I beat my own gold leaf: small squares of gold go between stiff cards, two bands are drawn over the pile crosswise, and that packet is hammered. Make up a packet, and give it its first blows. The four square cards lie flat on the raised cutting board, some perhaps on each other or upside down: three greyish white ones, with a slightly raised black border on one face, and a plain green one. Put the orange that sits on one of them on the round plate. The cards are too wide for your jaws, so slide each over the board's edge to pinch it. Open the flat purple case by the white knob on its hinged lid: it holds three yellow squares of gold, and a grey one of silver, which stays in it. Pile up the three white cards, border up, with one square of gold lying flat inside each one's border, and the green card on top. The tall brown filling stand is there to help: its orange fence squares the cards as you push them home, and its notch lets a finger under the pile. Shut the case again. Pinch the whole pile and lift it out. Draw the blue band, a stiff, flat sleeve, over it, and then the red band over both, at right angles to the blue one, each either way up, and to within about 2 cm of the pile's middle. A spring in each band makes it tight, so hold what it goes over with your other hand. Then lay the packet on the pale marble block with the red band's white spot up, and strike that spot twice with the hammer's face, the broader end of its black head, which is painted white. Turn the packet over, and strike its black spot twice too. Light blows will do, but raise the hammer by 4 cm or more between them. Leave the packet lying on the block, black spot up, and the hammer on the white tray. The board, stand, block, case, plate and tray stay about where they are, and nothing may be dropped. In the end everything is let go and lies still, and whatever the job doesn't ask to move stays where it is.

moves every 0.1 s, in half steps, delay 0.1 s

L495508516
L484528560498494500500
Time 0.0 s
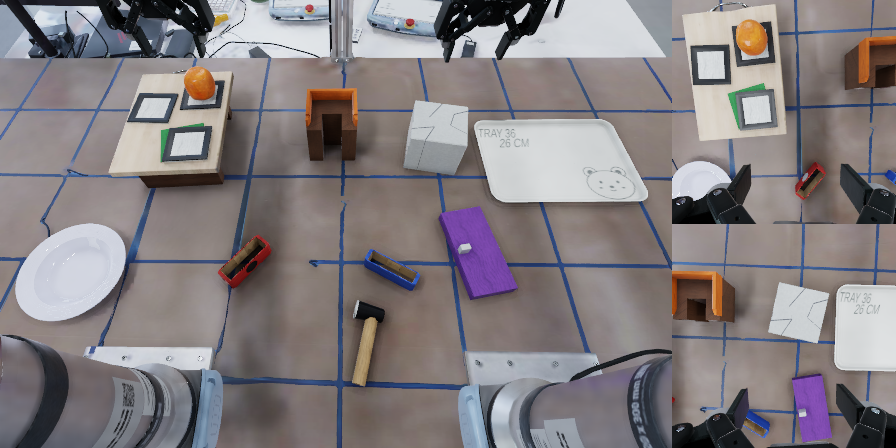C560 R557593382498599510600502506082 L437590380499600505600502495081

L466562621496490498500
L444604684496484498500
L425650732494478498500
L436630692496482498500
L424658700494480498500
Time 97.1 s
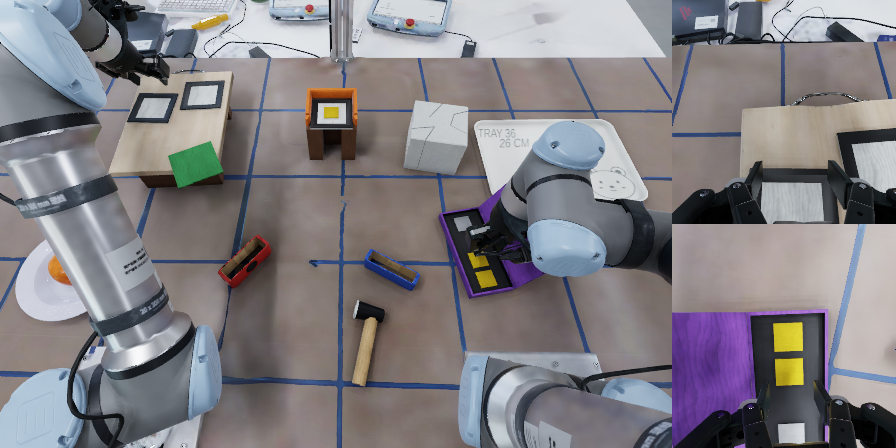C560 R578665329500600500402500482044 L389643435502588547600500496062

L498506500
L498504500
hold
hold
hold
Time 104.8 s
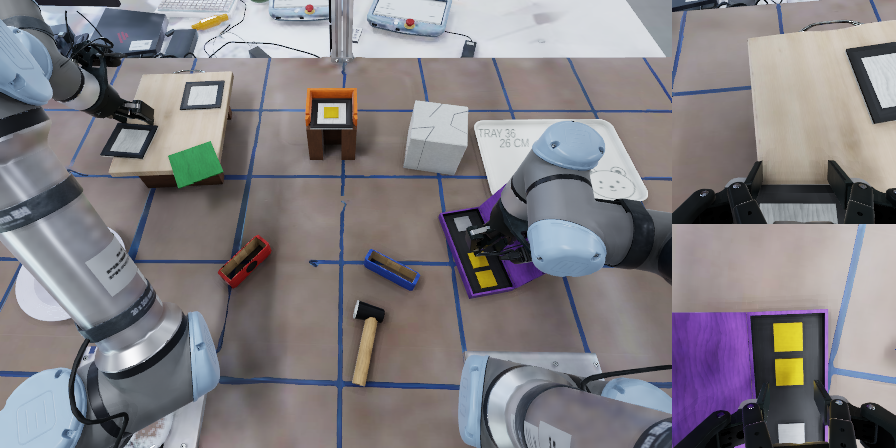C560 R578665329500600500402500482044 L382652411505589546599500490062

L487500458500462500500
L491500456500462500500
L493500456500462500500
L495502456500460500500
L495502456500460500500
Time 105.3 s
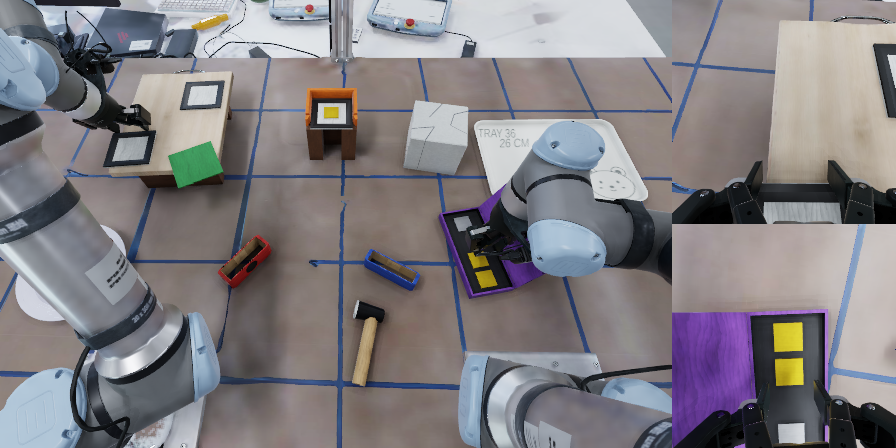C560 R578665329500600500402500482044 L380652404496589546600500510062

L497502454500460500500
L499500454500462500500
L501500454500462500500
L503500454500462500500
L505500460500466500500
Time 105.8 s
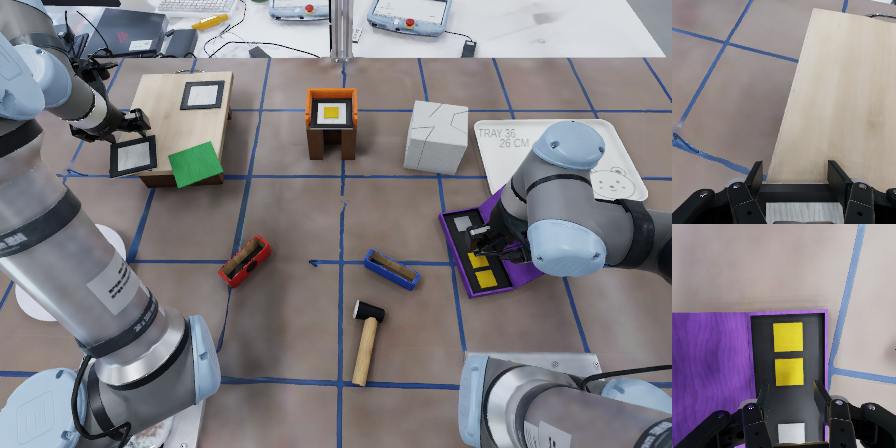C560 R578665329500600500402500482044 L380652398486589544595500530062

L505500464500468500500
L505502470500474500500
L505502476500480500500
L505502482500486500500
L504502486500492500500
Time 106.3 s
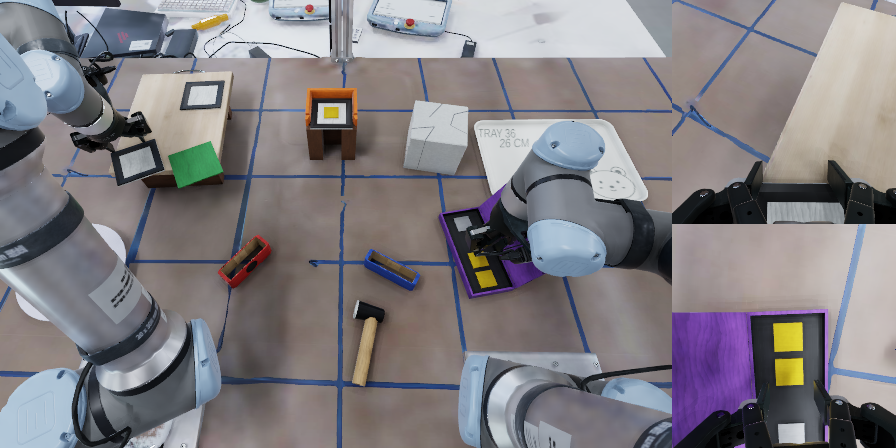C560 R578665329500600500402500482044 L381652393480589541590500544062

L502496492
L502492496
L502484498502500502474
L502476498502500502474
L504472492502504510474
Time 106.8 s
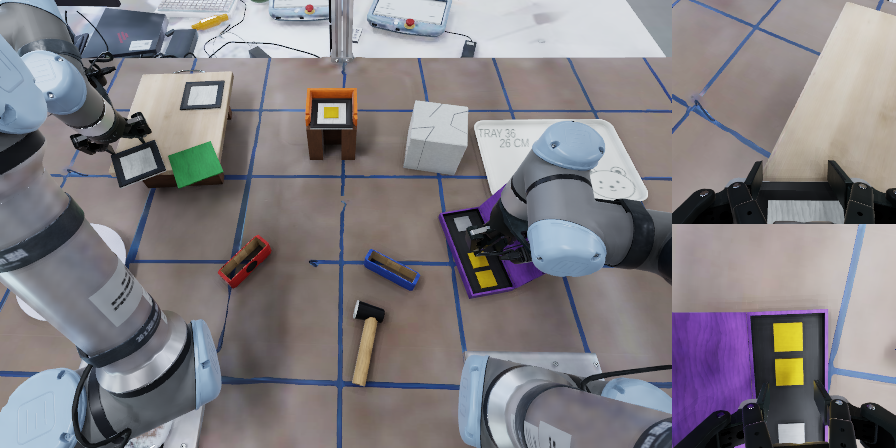C560 R578665329500600500402500482044 L381651391479589541589500546062

L506470486501508516490
L511472478501512522485
L513474472501514526500
L515476468501514528500
L517478467501516530500
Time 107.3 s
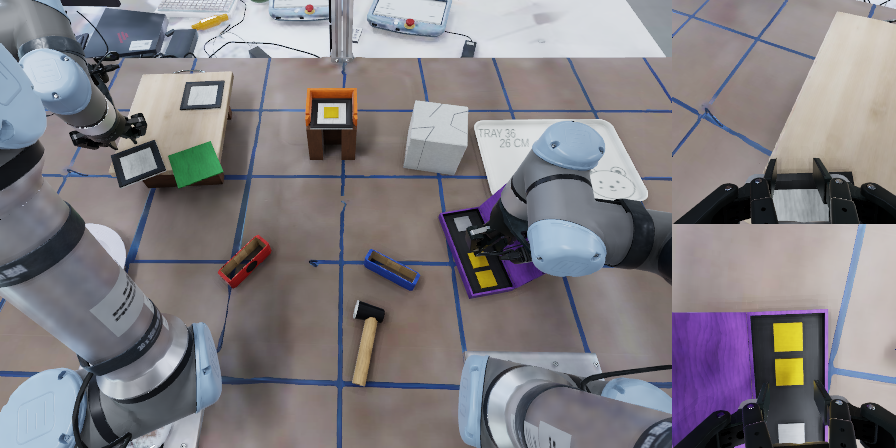C560 R578665329500600500402500482044 L382647389473586543590507542036

L517480465501516532500
L517480465503518534500
L517482463503518534500
L519484463503518536500
L519486463503518536500
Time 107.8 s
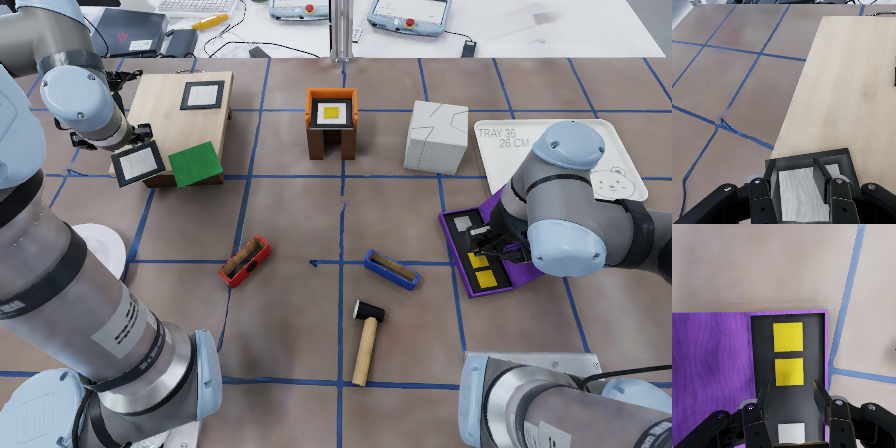C560 R578665329500600500402500482044 L384643384463580547591522535036

L519490463503520538500
L519492461503520538500
L519494461501520540500
L515496468501516530500
L515496470501516530500
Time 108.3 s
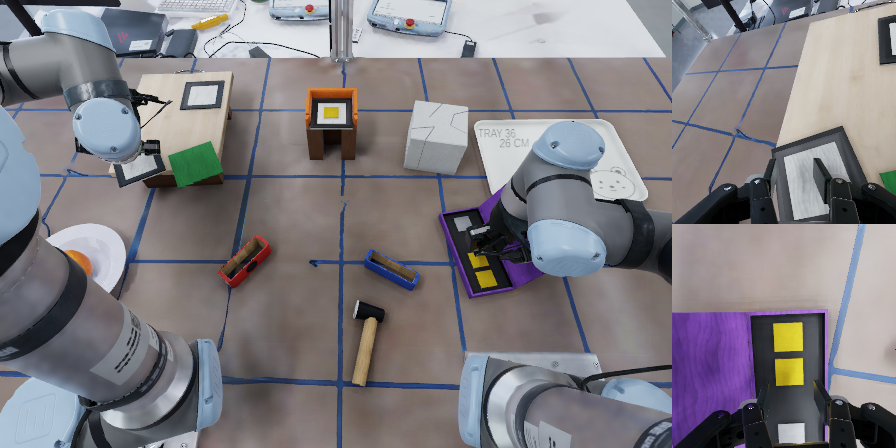C560 R578665329500600500402500482044 L387642378453571552588539526036

L515498472501514528500
L513498476501514526500
L513498476501514526500
L513498476501512524500
L511498476501512524500
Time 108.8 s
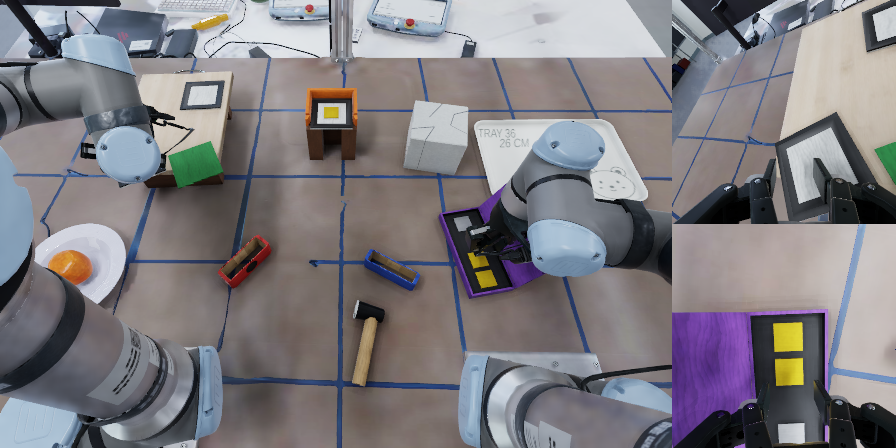C560 R578665329500600500402500482044 L389641374447564556583552520036

L511498480501510520500
L509500480501510520500
L509500482501510518500
L509500484501510518500
L509500484501508516500
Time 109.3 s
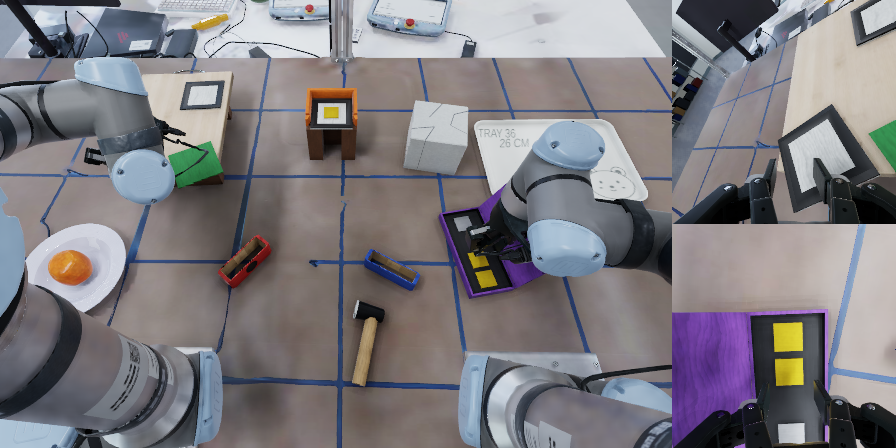C560 R578665329500600500402500482044 L390641371444557560578561516036

L508500486502508514500
L506500488500506512500
L506500488500506512500
L504500490500506510500
L504500490500504510500
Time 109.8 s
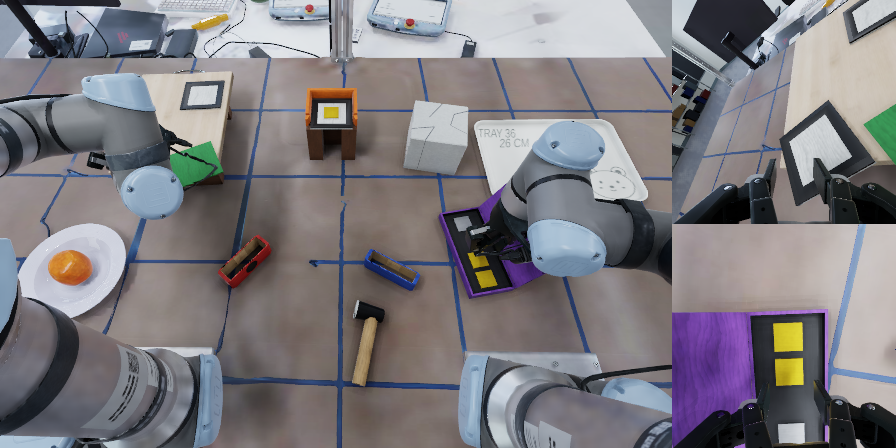C560 R578665329500600500402500482044 L391641370442553562574566513036

L504500490500504508500
L504500490500504508500
L504500492500504508500
L504500492502504508500
L504500492502504508500
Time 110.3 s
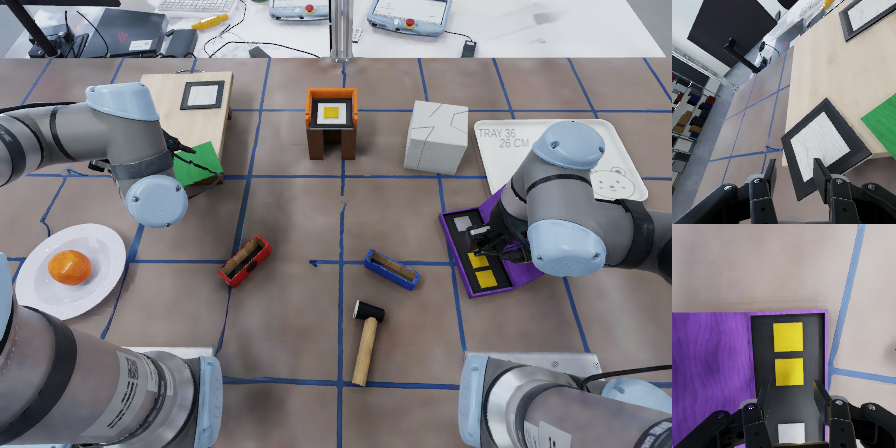C560 R578665329500600500402500482044 L392640368441550563571569511036

L504500492502504508500
L504502494500504506500
L504502494500504506500
L504502494500504506500
L504500492500504508500
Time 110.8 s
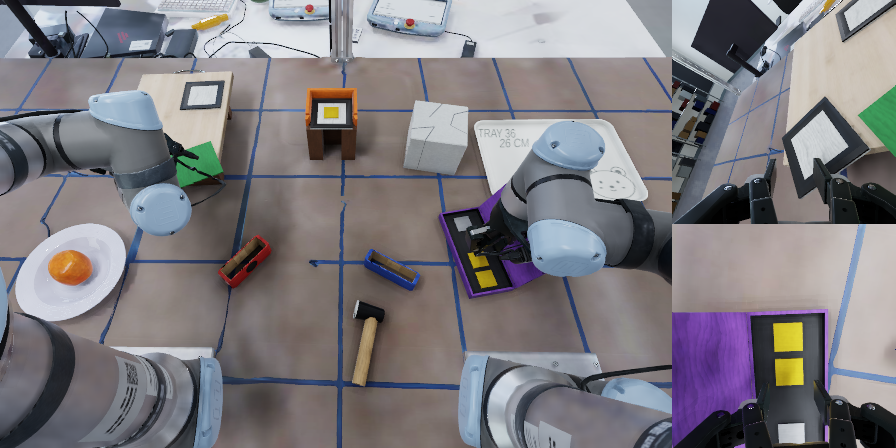C560 R578665329500600500402500482044 L393640367441547565569572510036

L504500492500504508500
L502500494500502506500
L502500496
hold
hold
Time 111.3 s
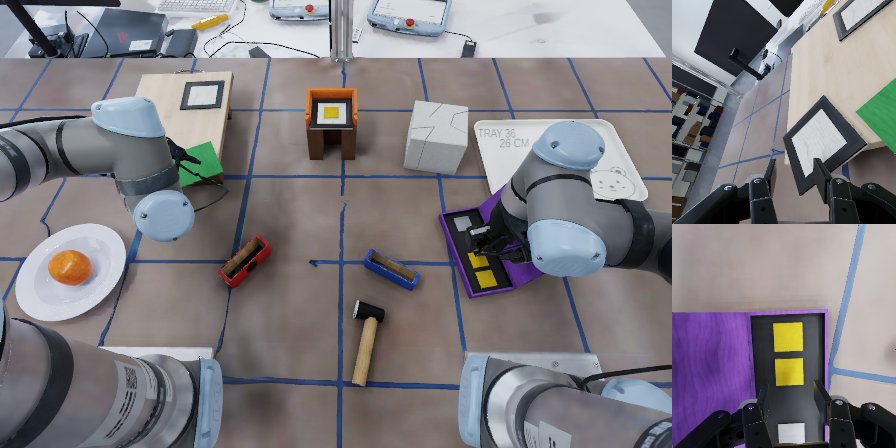C560 R578665329500600500402500482044 L393640366440545566566574509036

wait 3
L500504498500502504500
L502506498500504508500
L504510496501512520500
L508512494503516530500
L510516492503522540500
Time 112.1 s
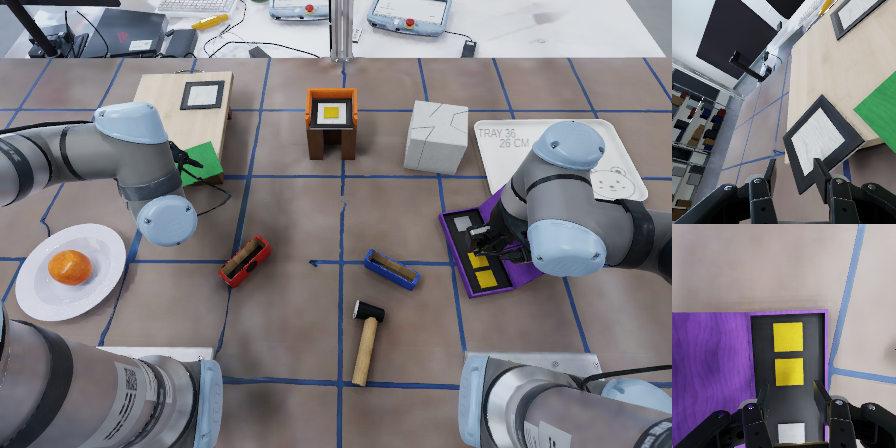C560 R578665329500600500402500482044 L393641366440543567564577508036

L512518490504526548500
L514520490504528552500
L516520489504528554500
L514520490504528554500
L514522490504528556500
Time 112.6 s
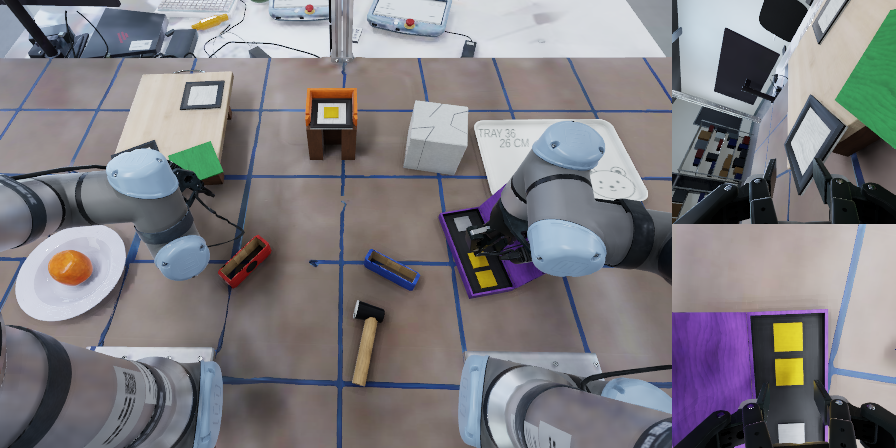C560 R578665329500600500402500482044 L395644365441527576544590502036

L510526494502528554500
L506528498502526554500
L502530502502524550500
L498530506502524548500
L496528512503520540500
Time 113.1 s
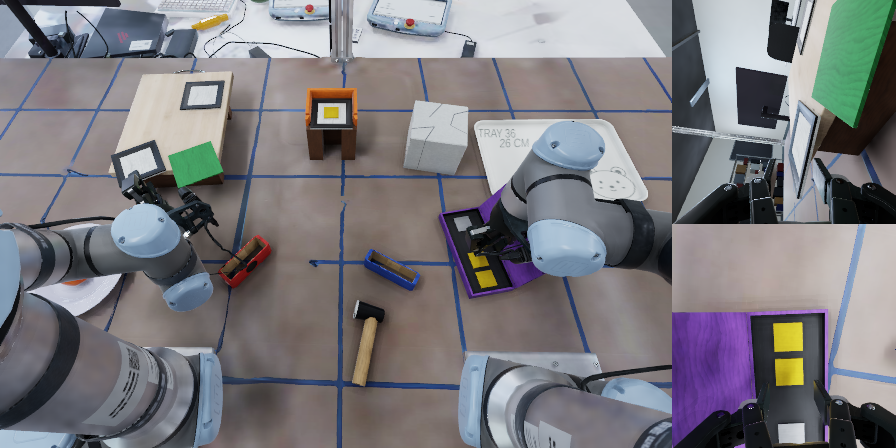C560 R578665329500600500402500482044 L397648364447510584518598500036

L491524516503516534500
L489516522501512524500
L487512526502508514500
L485506528500504508500
L485504528
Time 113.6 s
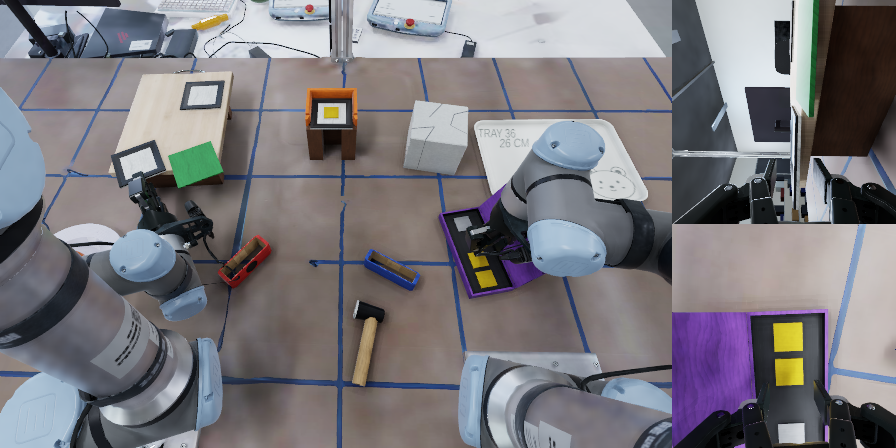C560 R578665329500600500402500482044 L395651367453501588502600500036

L487502524
L489500520
L492502514500500500464
L494502510500500500464
L496502506500500500464
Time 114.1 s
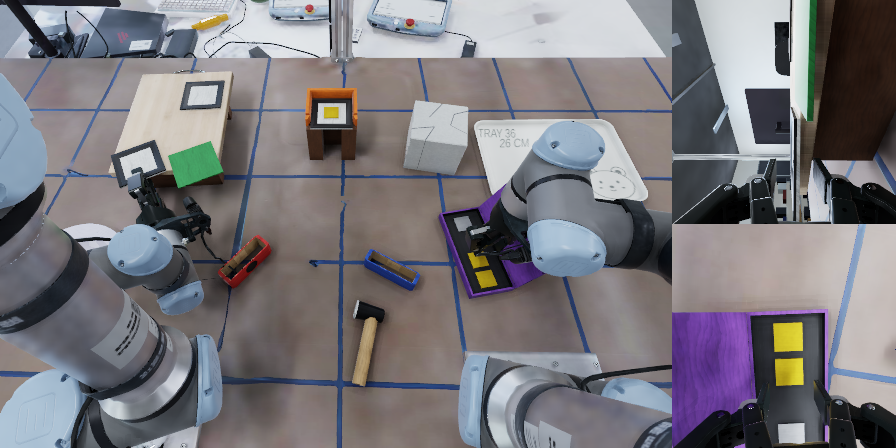C560 R578665329500600500402500482044 L394651370454500589500600500036

L498500504
L498500502500500500474
L498500502500500500488
L498500502500500500495
L500500500500500500495
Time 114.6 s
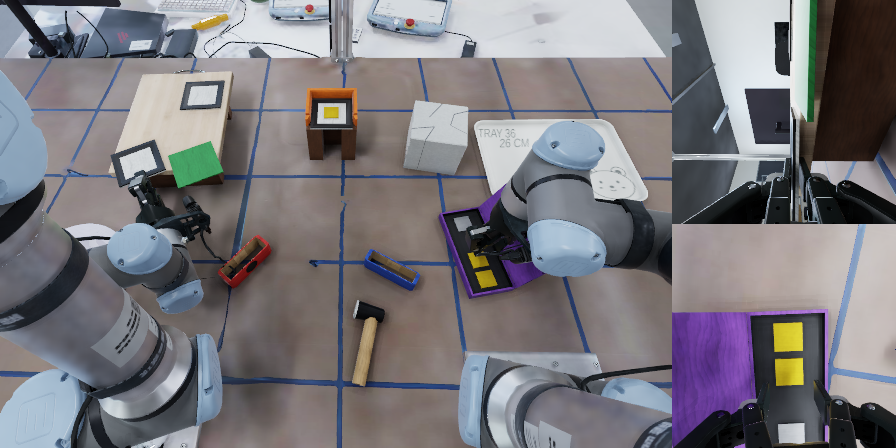C560 R578665329500600500402500482044 L393651371454500589500600500006

L500500500500500500495
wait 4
L500498500
L500494500
L500486500
L500478500
L500470500
L502464498
L502462496
L504460494
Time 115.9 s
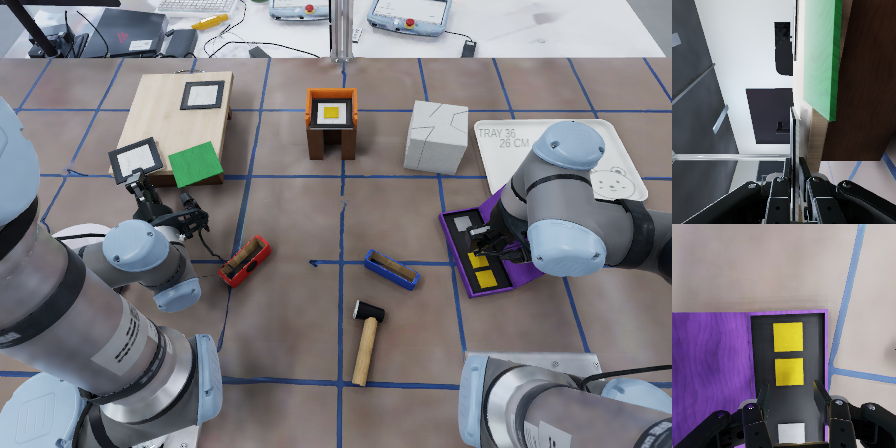C560 R578665329500600500402500482044 L393648370454501589501600500006

L504460492
L506462492
L504468492
L504474494
L502482496
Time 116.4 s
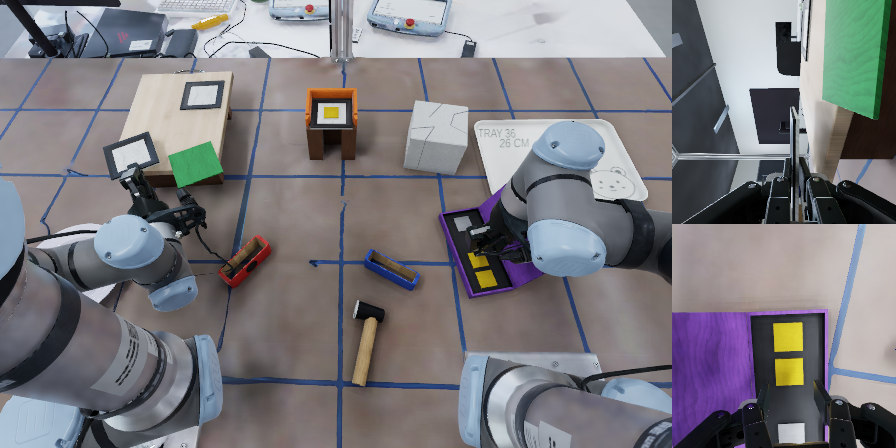C560 R578665329500600500402500482044 L394643369454500589501600500006

L502490498
L502494500
L500496500
hold
hold
hold
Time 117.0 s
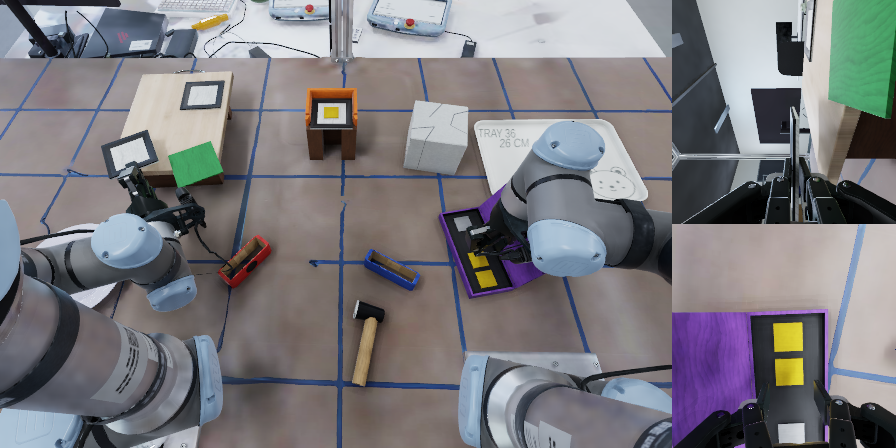C560 R578665329500600500402500482044 L394641369454500589500600500006

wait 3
L512500504500502500494
L542500515500508500494
L587500529500514500494
L639500540500522500494
L685502544500528500494
L719504539500534500494
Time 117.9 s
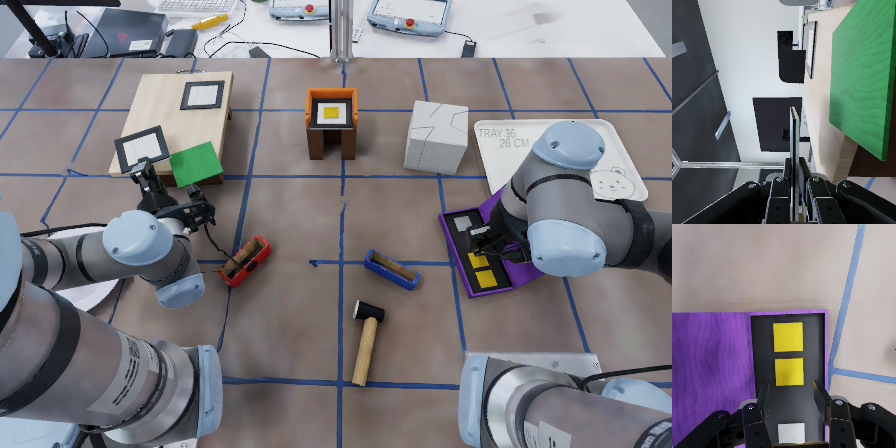C560 R578665329500600500402500482044 L403641372458500591500600500006

L731506525500534500494
L720508513500532500494
L678508502500524500494
L622506496500516500494
L574504494500510500494
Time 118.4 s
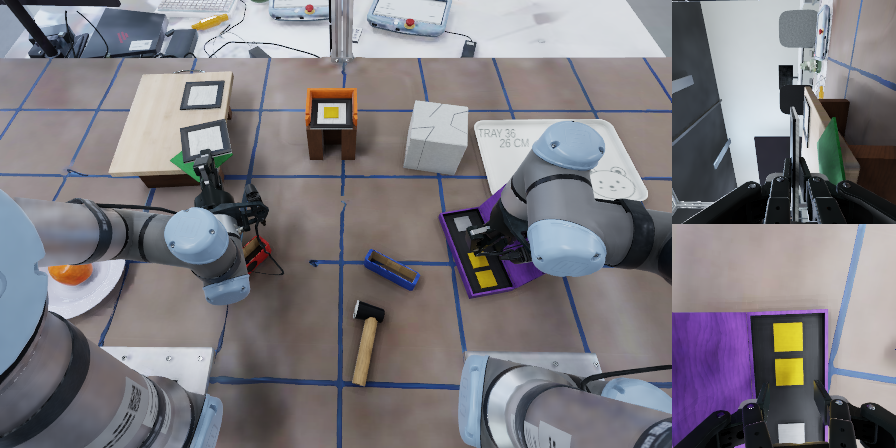C560 R578665329500600500402500482044 L434641376473499596500600501006

L538504495
L520504499
L510504498
L504502500
hold
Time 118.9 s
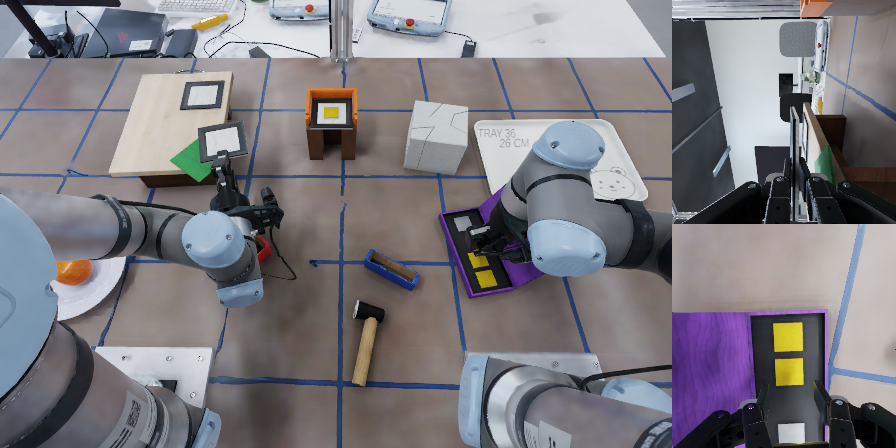C560 R578665329500600500402500482044 L441641376477499597500600501006

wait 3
L528502511498504500494
L605506535498514500494
L710514555498528500494
L696512550500526500495
L771522543500536500494
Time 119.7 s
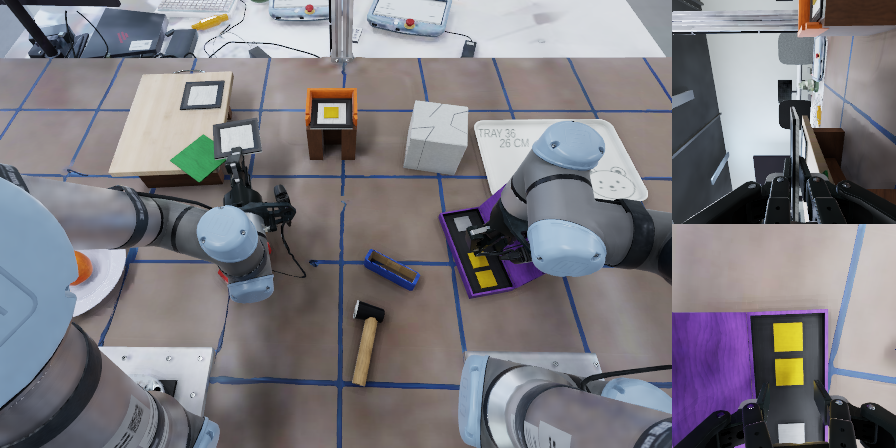C560 R578665329500600500402500482044 L451642379482500598500600500006

L711518525500526500494
L746526510500530500495
L720526497498526500494
L668520493498520500494
L612514492500514500494
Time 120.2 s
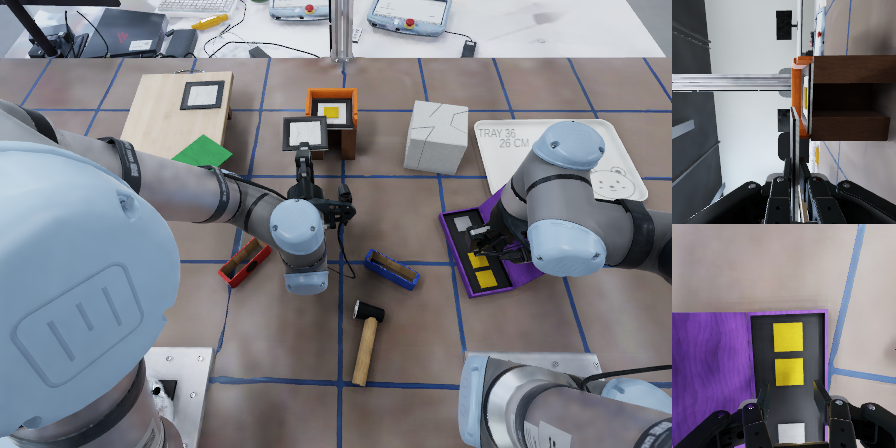C560 R578665329500600500402500482044 L486645384497500600500600500006

L562508494500508500494
L530504497
L514502498
L506500498
hold
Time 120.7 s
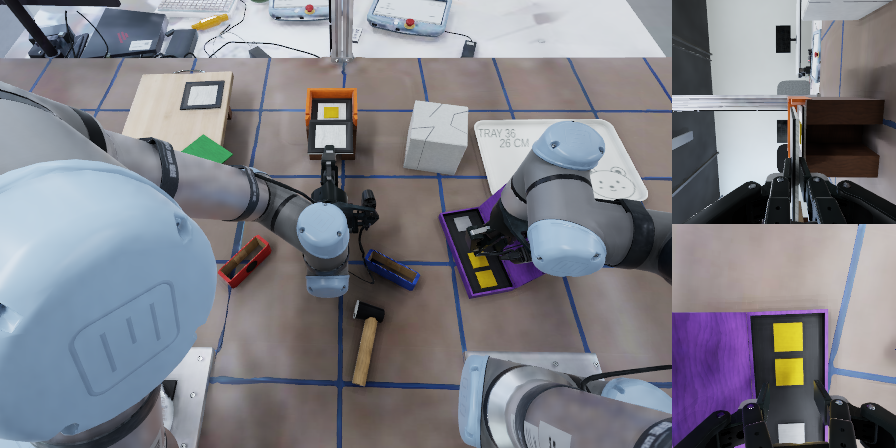C560 R578665329500600500402500482044 L497647383502500600500600500006

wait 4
L498504504
L498508508
L499512518
L499514526
L501512534
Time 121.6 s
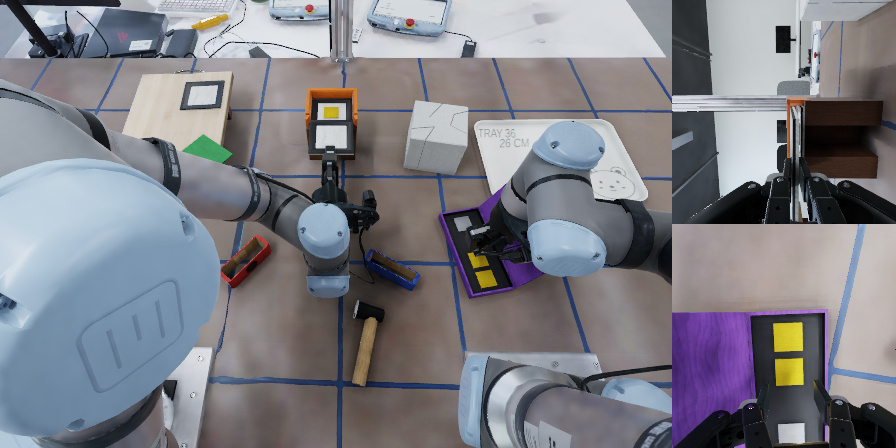C560 R578665329500600500402500482044 L497647383502500600500600500006

L501508538
L501506542
L501504542
L501504544
L501504544
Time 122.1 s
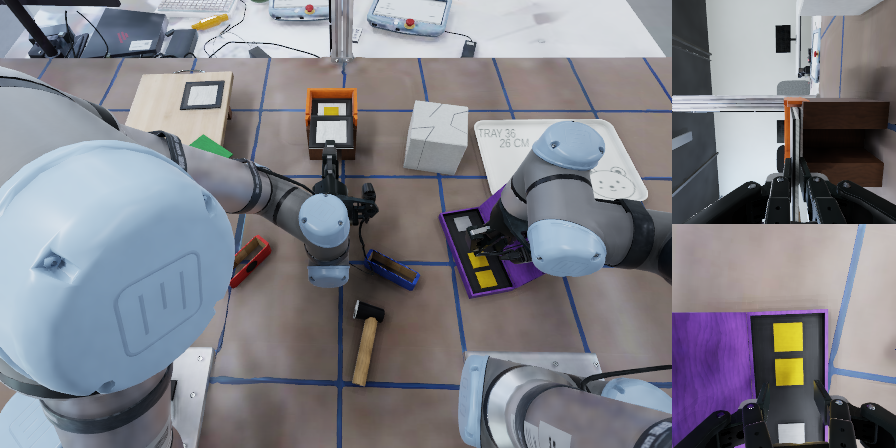C560 R578665329500600500402500482044 L497648389502500600500600500006

L501504544
L501504544
L501504544
L501504544
L501504542
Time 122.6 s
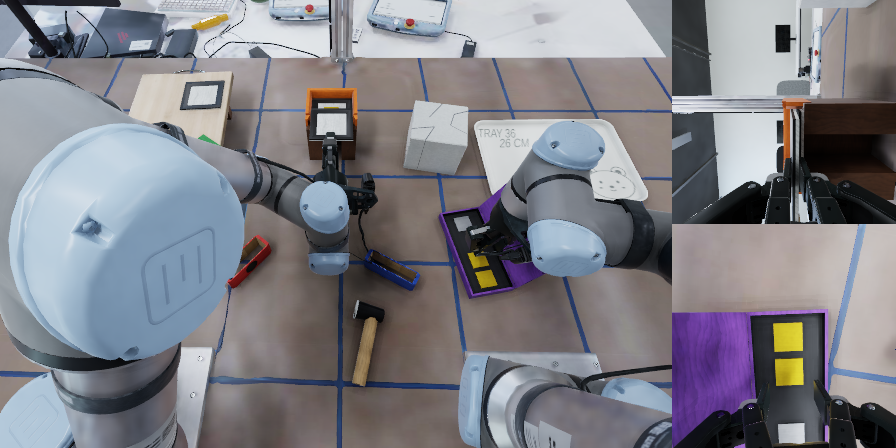C560 R578665329500600500402500482044 L498649395502500600500600500006

L501504540
L501506534
L501506528
L501506520
L499504516
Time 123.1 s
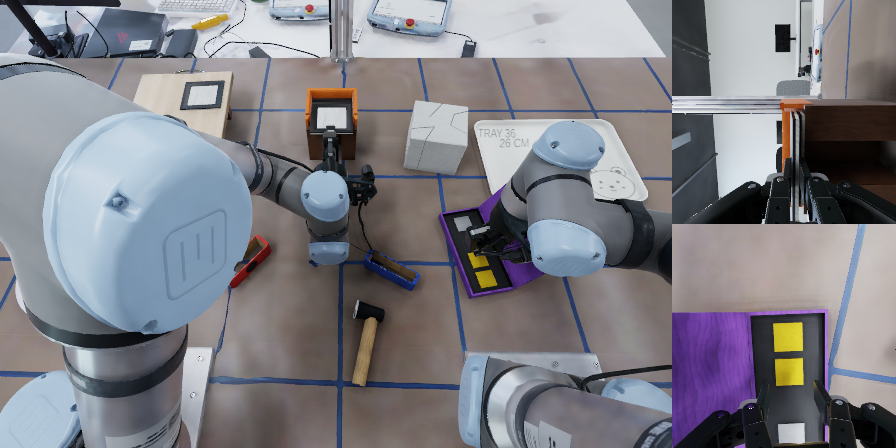C560 R578665329500600500402500482044 L498649400502500600500600500006

L500504510
L500504506
L500504504500500500519
L500502502500500500518
L500502502500500500518
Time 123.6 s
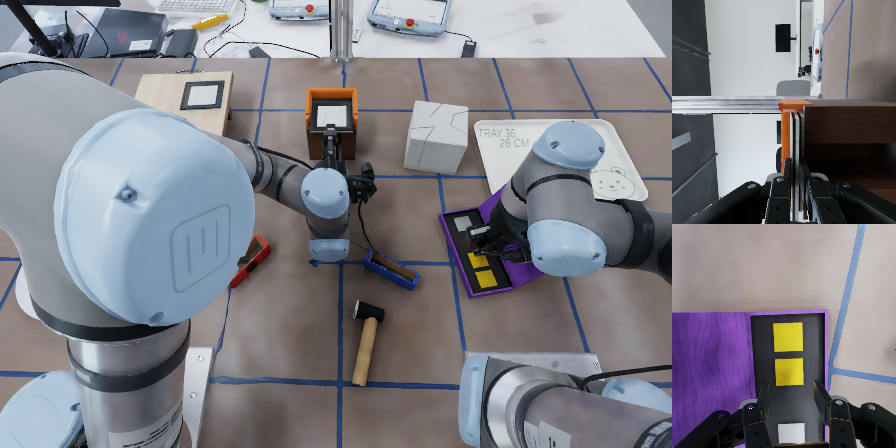C560 R578665329500600500402500482044 L498650402502500600500600500006

L500502500500500500518
L500500500500500500511
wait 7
L500498498
L500498496
L500498488
L501498482
L499500476
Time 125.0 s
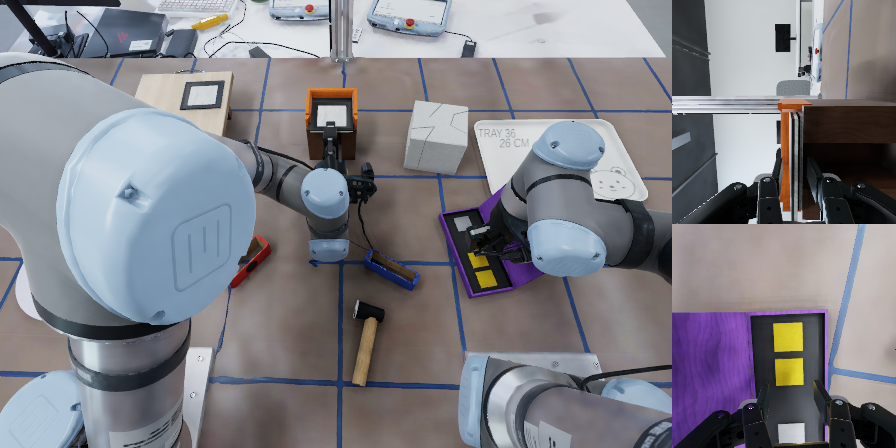C560 R578665329500600500402500482044 L498650402502500600500600500024

L499500472
L499500474
L501500478
L501496484
L500492490
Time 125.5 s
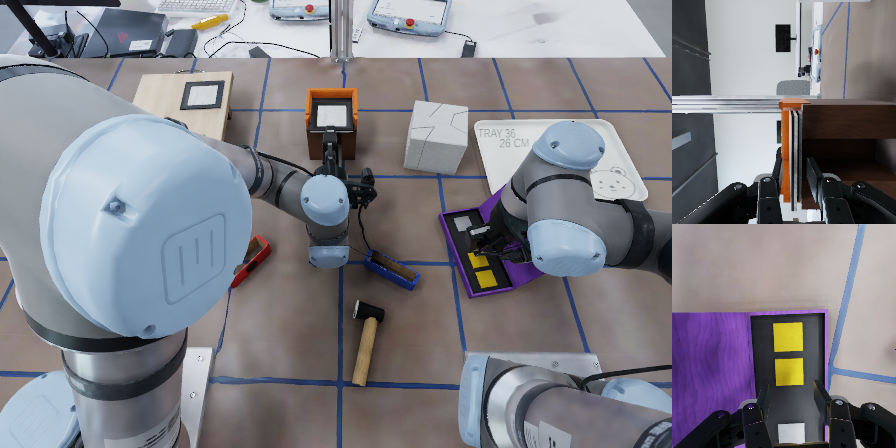C560 R578665329500600500402500482044 L498650398502500600500600500024

L500484494
L500476498
L500480506
L500484514
L501490522
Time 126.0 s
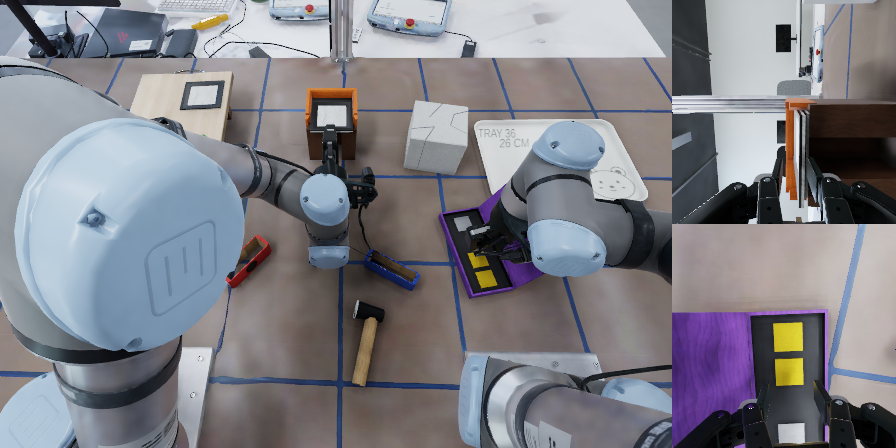C560 R578665329500600500402500482044 L498648397502500600500600500024

L499494528
L499498528
L499502526
L499504522
L499504518
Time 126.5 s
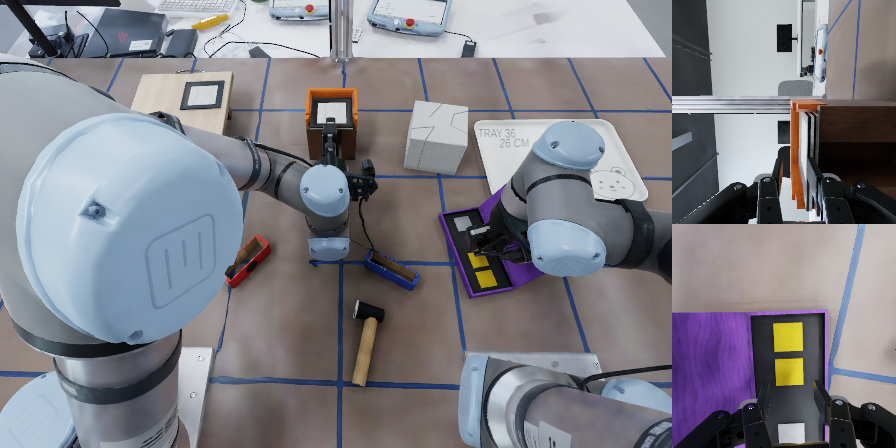C560 R578665329500600500402500482044 L498646401502500600501600500024

L500504514
L500506510
L500506506
L500506504
L498504498
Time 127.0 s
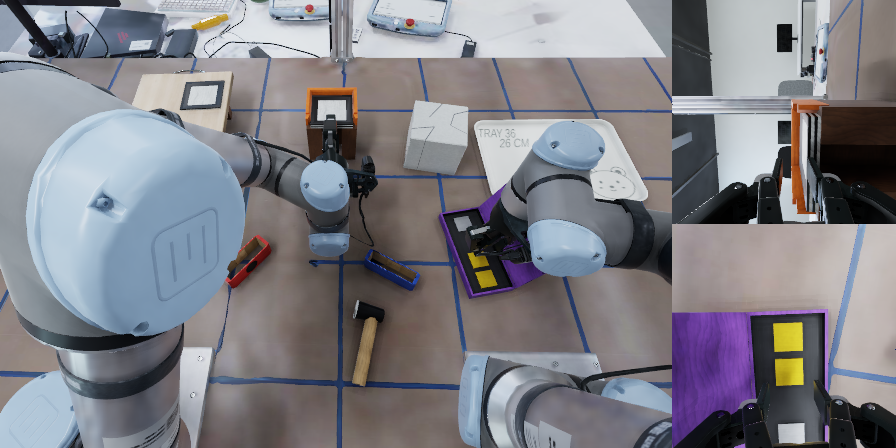C560 R578665329500600500402500482044 L498646403502500600501600500024

L498502492
L498494488498500502538
L499486482498500502538
L499476482498500500538
L501470482500500500538
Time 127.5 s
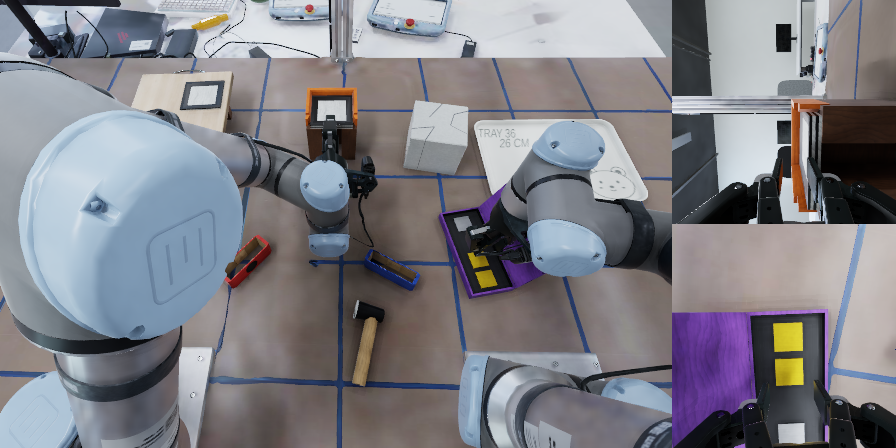C560 R578665329500600500402500482044 L498645402502500600500600500029

L501466482500500500528
L501464484500500500514
L501464484
L498464486
L498472488
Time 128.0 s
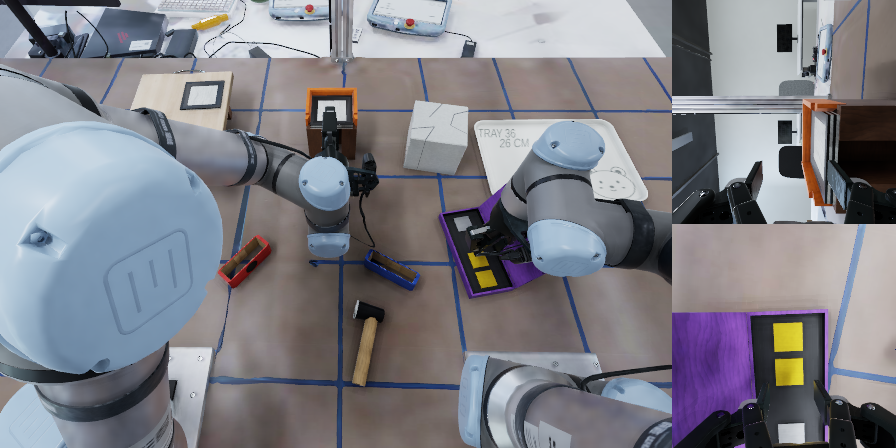C560 R578665329500600500402500482044 L498640400502500600500600500062

L498478490
L500486492
L500492496
L500496496
hold
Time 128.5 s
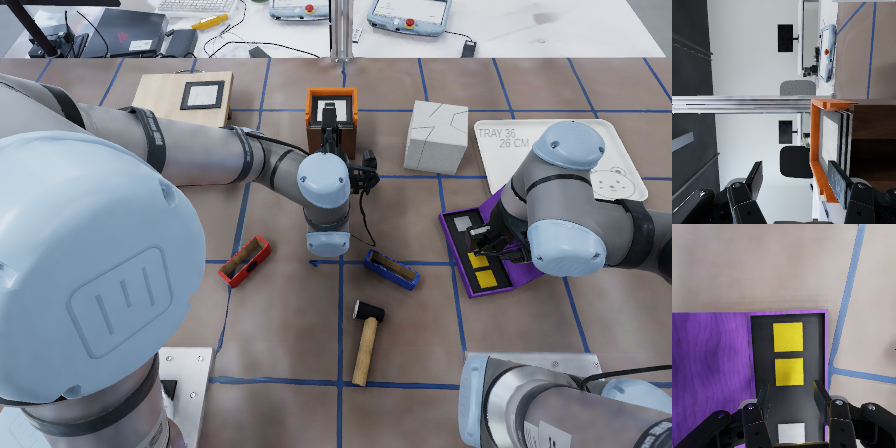C560 R578665329500600500402500482044 L498637399502500600500600500062

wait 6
L500500504498500498500
L496500514494500494500
L491500528488498486500
L485496546481496477500
L476494557473494469500
L468490563467492461500
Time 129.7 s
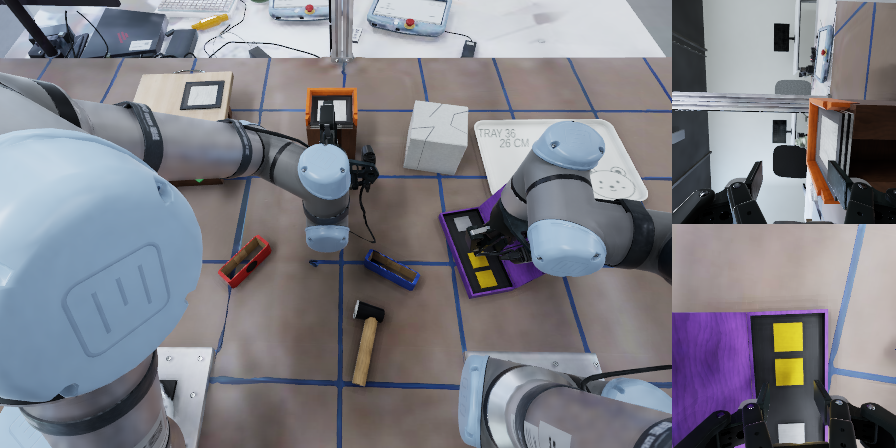C560 R578665329500600500402500482044 L497637401501505600505600495062

L460484565463488457500
L454480561461486453500
L448476554463482455500
L449474544465482457500
L453474535471482463500
